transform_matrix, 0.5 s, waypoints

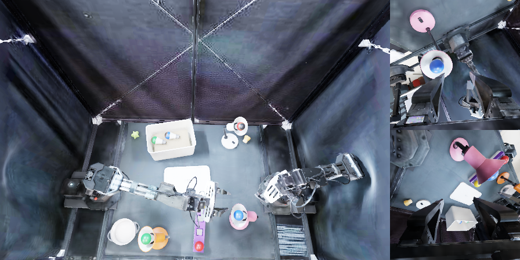R -37 -292 313, -2 26 -96, -67 71 21, 61. L -80 -147 285, 13 -76 -64, 93 -14 35, 51. Camera -219 6 1230, 44 -1 -90, 2 -100 3
right matrix: -0.743 -0.669 -0.018 -0.037 -0.649 0.714 0.264 -0.292 -0.164 0.208 -0.964 0.313; gripper: 0.061
left matrix: 0.352 0.927 0.127 -0.080 0.638 -0.139 -0.757 -0.147 -0.685 0.348 -0.640 0.285; gripper: 0.051

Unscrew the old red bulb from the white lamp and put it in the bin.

right matrix: -0.994 -0.099 -0.055 0.052 -0.107 0.979 0.175 -0.281 0.036 0.180 -0.983 0.340; gripper: 0.062
left matrix: 0.319 0.918 0.238 -0.025 0.704 -0.061 -0.708 -0.137 -0.635 0.393 -0.665 0.286; gripper: 0.052
